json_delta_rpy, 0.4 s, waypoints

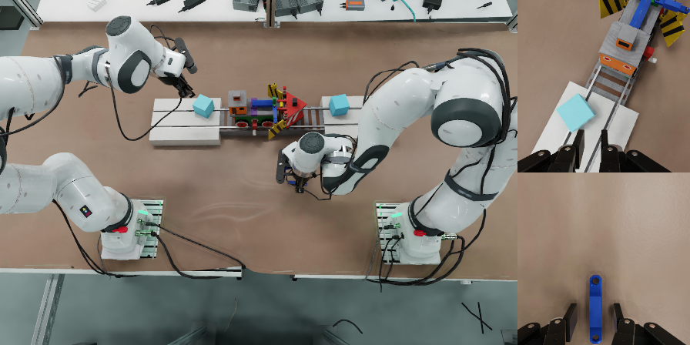R 149 -117 13, -1 0 -100, 99 -11 -1, 43. L 398 280 264, 13 -28 -95, -90 -44 0, 21. Camera -248 14 1157, 36 2 -93, 1 -100 -2

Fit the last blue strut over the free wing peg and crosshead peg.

{"right": {"position": {"x": 0.9, "y": -0.3, "z": 1.0}, "rotation": {"roll": -0.3, "pitch": -0.2, "yaw": 0.0}, "grip": 0.49}, "left": {"position": {"x": 0.0, "y": 0.0, "z": 0.8}, "rotation": {"roll": -0.2, "pitch": 0.2, "yaw": 0.4}}}
